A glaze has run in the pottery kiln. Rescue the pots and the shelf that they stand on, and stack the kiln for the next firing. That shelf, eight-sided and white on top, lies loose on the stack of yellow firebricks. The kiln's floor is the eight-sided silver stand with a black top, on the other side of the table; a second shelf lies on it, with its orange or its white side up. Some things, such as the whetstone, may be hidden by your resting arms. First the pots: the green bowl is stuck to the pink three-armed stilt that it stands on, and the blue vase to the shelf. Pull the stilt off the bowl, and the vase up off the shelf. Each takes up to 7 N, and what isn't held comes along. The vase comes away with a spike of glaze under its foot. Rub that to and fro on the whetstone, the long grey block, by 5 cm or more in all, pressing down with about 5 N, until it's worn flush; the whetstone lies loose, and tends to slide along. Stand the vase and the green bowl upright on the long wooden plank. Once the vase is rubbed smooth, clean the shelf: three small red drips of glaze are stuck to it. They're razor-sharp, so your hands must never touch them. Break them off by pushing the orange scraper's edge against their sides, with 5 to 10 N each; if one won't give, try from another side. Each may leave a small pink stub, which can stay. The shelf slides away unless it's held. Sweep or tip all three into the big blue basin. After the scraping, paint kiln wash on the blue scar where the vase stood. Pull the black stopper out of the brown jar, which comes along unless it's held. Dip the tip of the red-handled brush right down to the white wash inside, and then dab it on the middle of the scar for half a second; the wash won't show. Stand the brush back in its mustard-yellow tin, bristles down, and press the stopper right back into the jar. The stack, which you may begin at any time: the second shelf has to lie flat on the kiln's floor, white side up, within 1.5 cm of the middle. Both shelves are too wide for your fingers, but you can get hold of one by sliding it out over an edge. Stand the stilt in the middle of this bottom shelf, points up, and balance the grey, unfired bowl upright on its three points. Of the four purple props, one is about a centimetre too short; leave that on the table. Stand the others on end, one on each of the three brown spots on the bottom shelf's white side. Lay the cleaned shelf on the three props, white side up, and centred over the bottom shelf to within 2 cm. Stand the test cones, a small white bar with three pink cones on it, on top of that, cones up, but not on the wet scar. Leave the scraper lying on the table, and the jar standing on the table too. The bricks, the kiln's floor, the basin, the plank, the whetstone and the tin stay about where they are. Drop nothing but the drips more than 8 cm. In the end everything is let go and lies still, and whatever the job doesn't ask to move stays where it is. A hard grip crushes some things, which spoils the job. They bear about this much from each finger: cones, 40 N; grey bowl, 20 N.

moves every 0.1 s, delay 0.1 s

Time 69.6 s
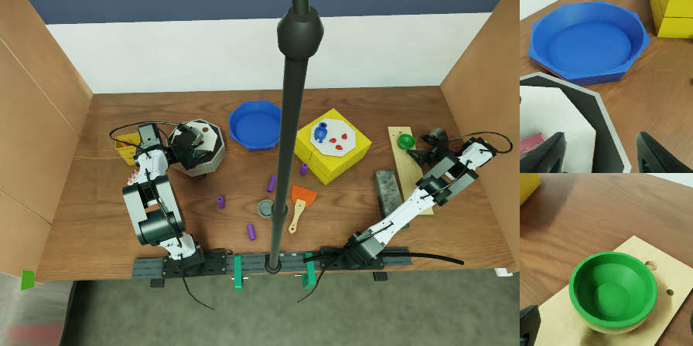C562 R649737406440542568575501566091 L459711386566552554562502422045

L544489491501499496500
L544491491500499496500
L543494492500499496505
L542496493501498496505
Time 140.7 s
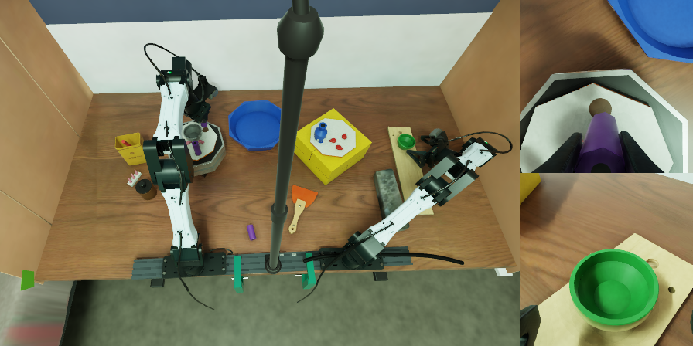C562 R649737406440543567575501566092 L450706415514595526582503443023

L500510505500506496490
L502507504501505496490
L504503504501504496490
L504503503501503496490
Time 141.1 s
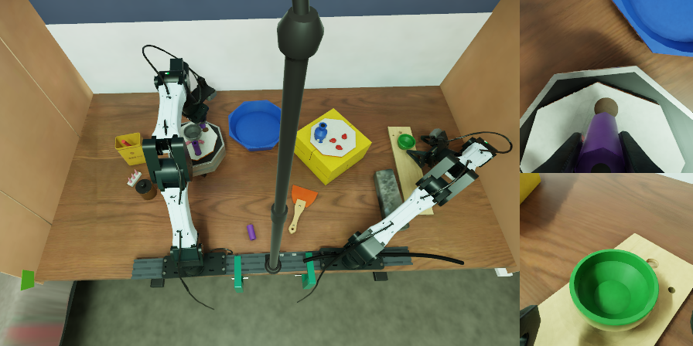C562 R649737406440543567575501566092 L449708415515595526580503440023

L504503502501502496490
L504503502500502496490
L504504501500502497490
L503504500
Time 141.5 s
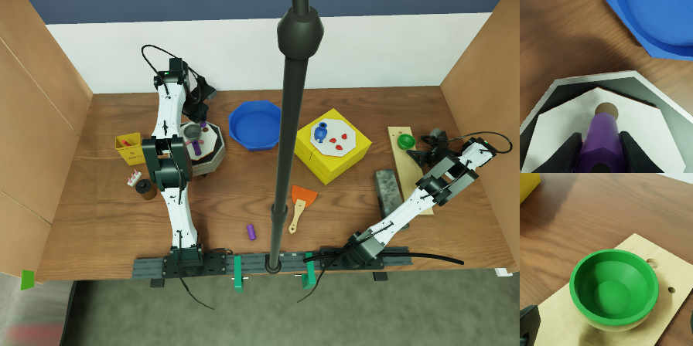C562 R649737406440543567575501566092 L450708416518595526579502439023

L502503500
L500504499
L500504499
L499504499
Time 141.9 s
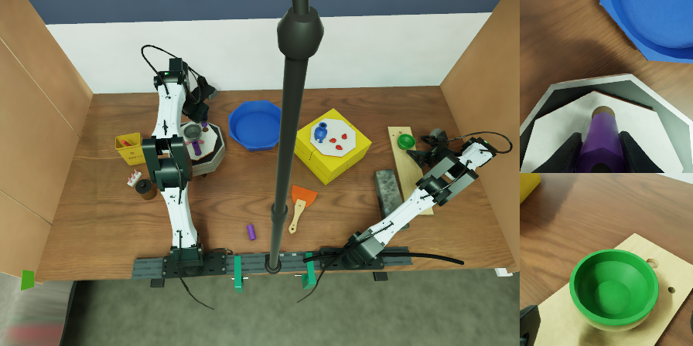C562 R649737406440543567575501566092 L451708416519594527579502438023

L500504498
L500504498
L500502499
hold
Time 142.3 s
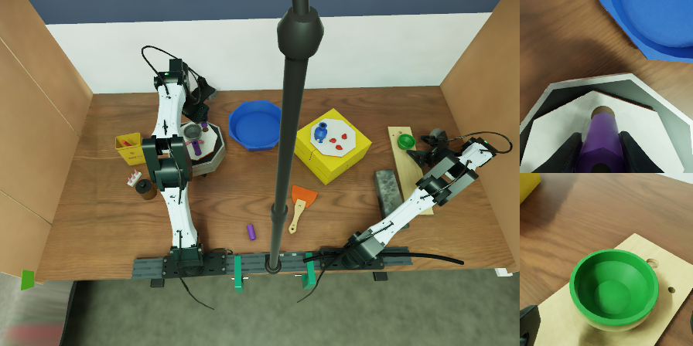C562 R649737406440543567575501566092 L451709416519595526579501438023

hold
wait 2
L500505500
L500508500
L500510499
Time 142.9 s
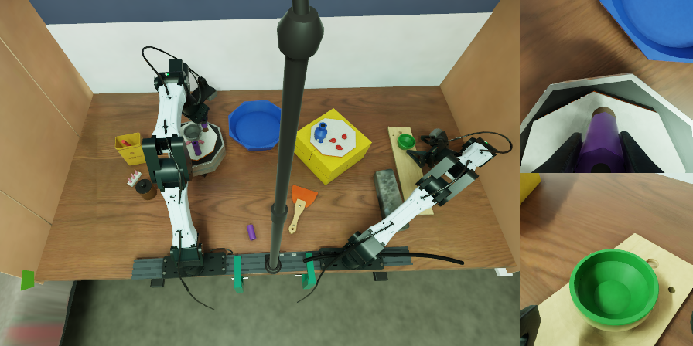C562 R649737406440543567575501566092 L451710416519595526579501438023

L500506499
L501503499
L501502500
L501501499
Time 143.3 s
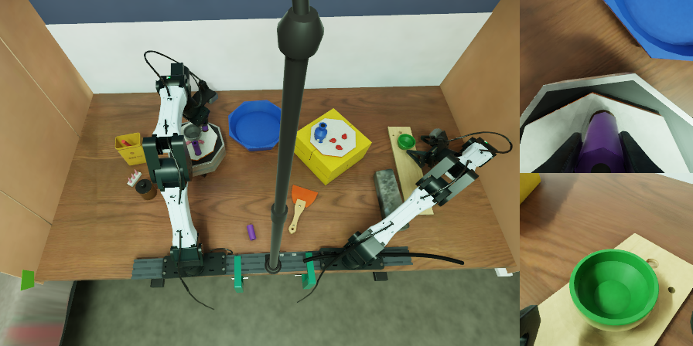C562 R649737406440543567575501566092 L451713416519595525579500438023

L501501500
L501500499
L501499499
L501498499
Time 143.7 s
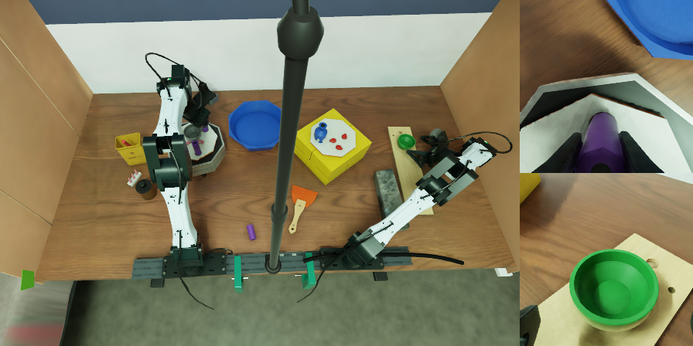C562 R649737406440543567575501566092 L450715416519595525579500438023

L501499499
hold
L501500498
L501500498
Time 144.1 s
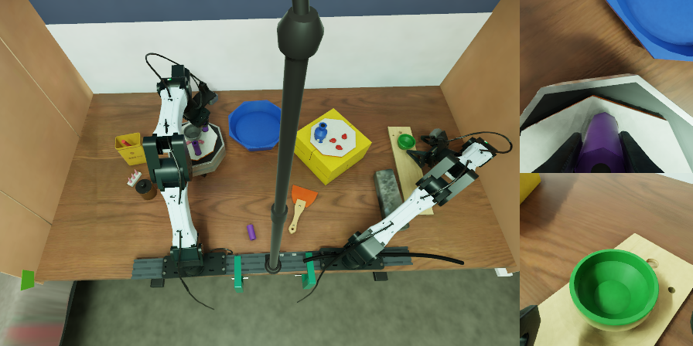C562 R649737406440543567575501566092 L450715417519595526579501438023

L501500498
L501500498
L501500497
L501500498
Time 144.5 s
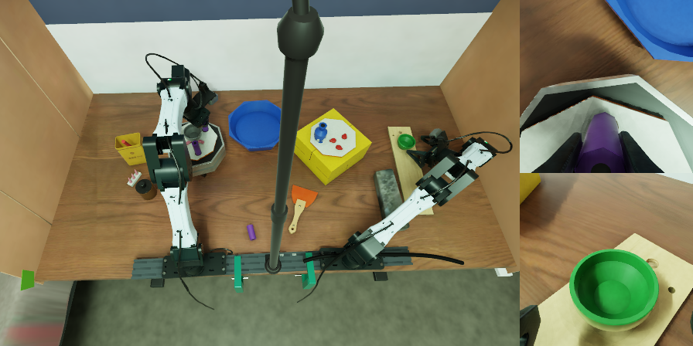C562 R649737406440543567575501566092 L451715417519594526579501438023

L501500498
L501500498
hold
hold
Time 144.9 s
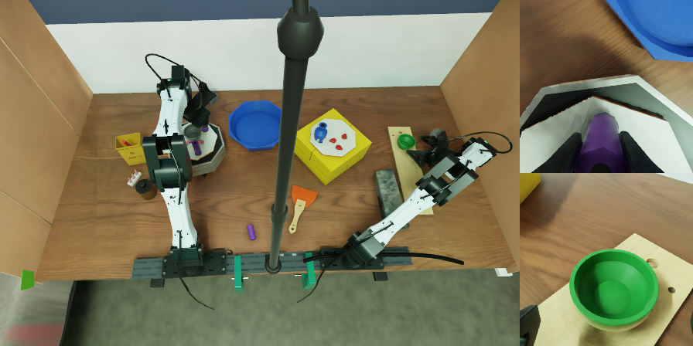C562 R649737406440543567575501566092 L451715417519594527579501439023

hold
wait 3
L499500499499500500526
L499500499499500500526
L499499501500500500517
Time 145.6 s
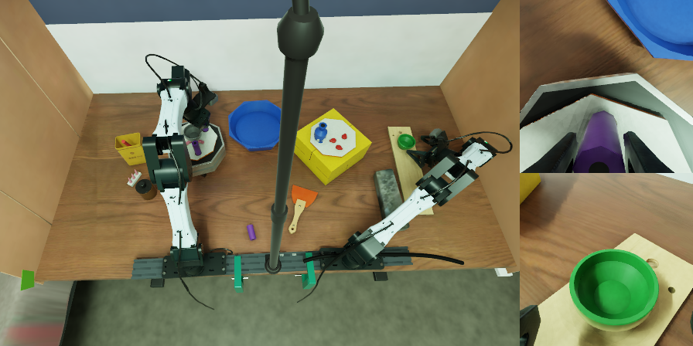C562 R649737406440543567575501566092 L450715415519595525579500439048

L500497504
L500497504
L500497504
L500497504
L501497504
L501497504
L500498504
L500499502
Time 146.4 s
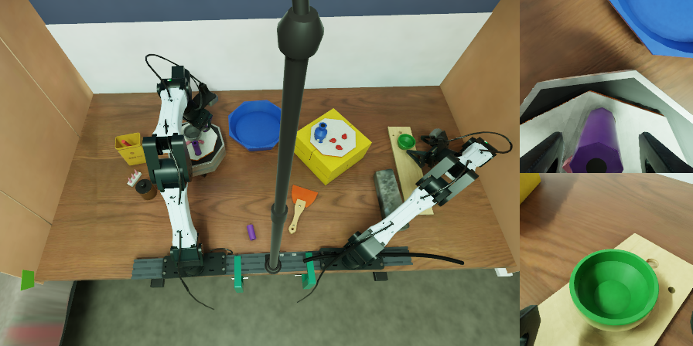C562 R649737406440543567575501566092 L450715416519595525579500439048

hold
hold
R490489499499498498500 L500495501
R481478499498496495500 L499489501501500500500
R475465499497494493500 L499485501
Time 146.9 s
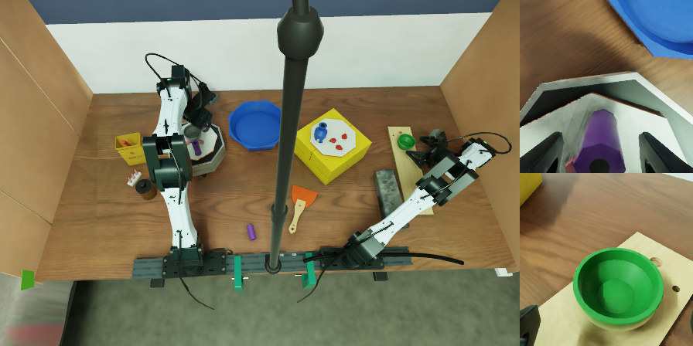C562 R647738404438543566575505566092 L450714416519595525579500439048

R478460503498494490500 L499487500
R474458504499493489496 L497486497
R470464499496493491500 L495485492
R468466497495493491500 L493482491
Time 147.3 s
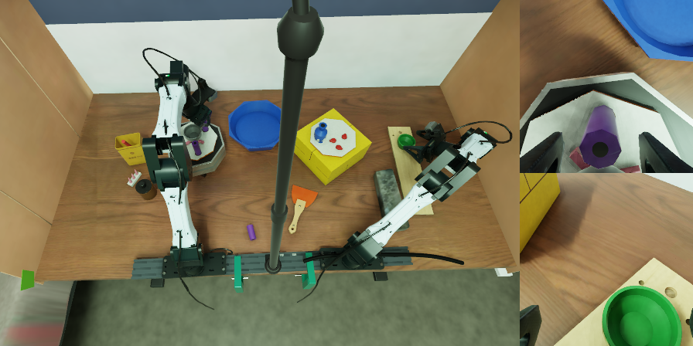C562 R639726406438549561570500571089 L450710415519595525579500439048

R474472497496494492500 L493482493
R472472496495495492500 L493484496
R469473495494495492500 L496486498503500500500
R463471495494494491500 L497486498503500500500
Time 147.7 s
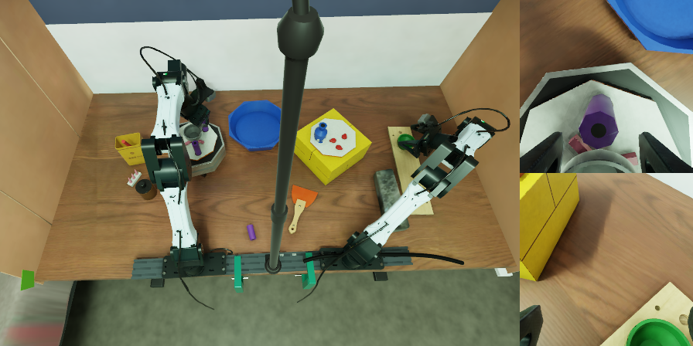C562 R631719405438556555566499576089 L449709414519595523579499439048

R473476497496495492500 L497487498503500500500
R472479497496495492494 L497488498
R469483494495495492494 L497489497
R461481493493494491500 L497489498
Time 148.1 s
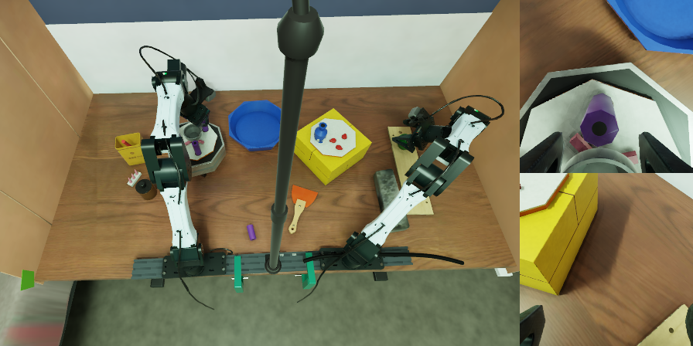C562 R621713404438562549561498580083 L449708414519595524580499439048

R471482496496495492500 L498489498
R471483496496496492500 L500491498
R468488494495496492500 L501494499
R460488493494495491500 L501498499
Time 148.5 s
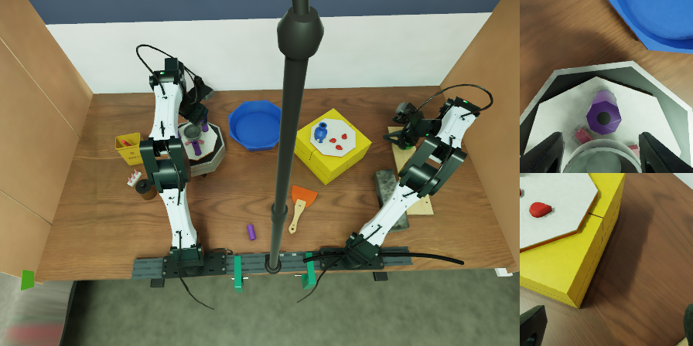C562 R610708403440568542555498583083 L448705414518595526579501439048

R470488495496496493500
R470489495496496492495
R468493494495496492495
R460494493494495491500
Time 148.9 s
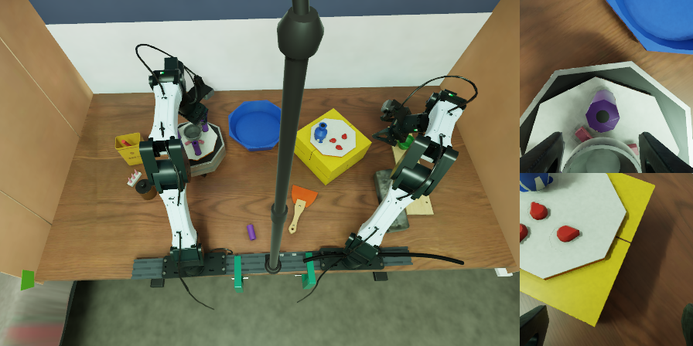C562 R599705402442573535550498587079 L449705414519595526579501439048

R470492495496497492500
R472493495497497492500
R469496495496497491500
R462497494495496491500
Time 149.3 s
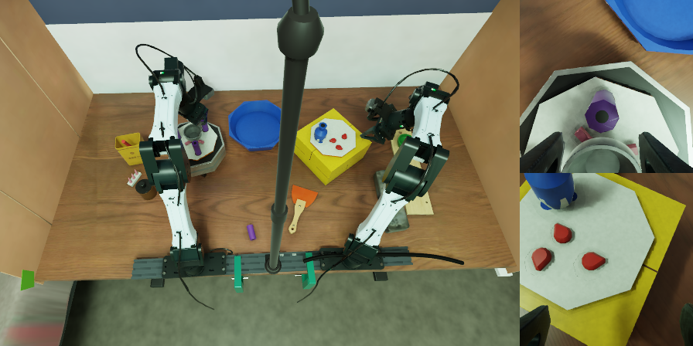C562 R588704402445578529544499590079 L449705414519595526579501439048

R457496495494495490500
R460495496495496490500
R465496497495497490500
R478496497497499492500
